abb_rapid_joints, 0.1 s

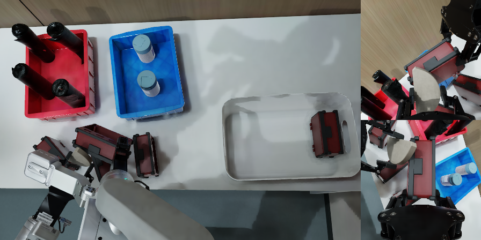R joints 102 23 -111 -86 72 48 2, 546 -2 215, 49 26 -83, 86 -29 41, 46. L joints -30 44 63 -101 -25 4 26, 528 93 189, 91 -41 -11, -41 -80 -44, 46. Camera 459 -194 861, 25 10 -96, 4 -100 -9
T_ROB_R: MoveAbsJ [101.6,23.1,-110.6,-86.4,71.8,47.6,2.5], vmax, fine, tool0;
T_ROB_R: g_MoveTo 46.0;
T_ROB_L: MoveAbsJ [-29.7,43.6,63.4,-101.1,-24.9,4.0,26.2], vmax, fine, tool0;
T_ROB_L: g_MoveTo 45.5;

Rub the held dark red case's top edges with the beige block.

T_ROB_R: g_MoveTo 0.1;
T_ROB_L: MoveAbsJ [-30.2,46.2,61.9,-99.8,-27.2,2.9,23.9], vmax, fine, tool0;
T_ROB_L: g_MoveTo 40.7;
